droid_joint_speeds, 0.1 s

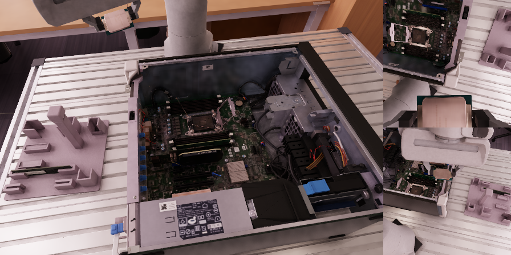R joints -27 -44 21 -161 5 102 -11, 247 -47 280, -31 -9 -95, 62 -77 -13, 52. Camera 595 219 510, -55 -20 -81, -32 95 -1

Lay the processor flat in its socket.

[-0.23, -0.26, 0.50, -0.02, 0.65, -0.39, -0.21, 0.47]
